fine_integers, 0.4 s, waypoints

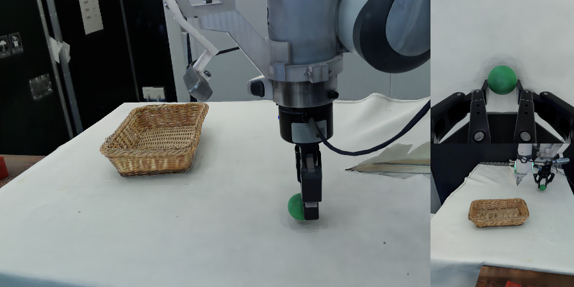R 303 137 28, -2 -1 -100, 18 -98 1, 43. Camera 236 749 388, 30 -88 -37, -95 -28 -10
30349,13731,2772,31191,2764,-298,4262

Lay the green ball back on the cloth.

31438,14333,2407,31227,3026,-126,7756
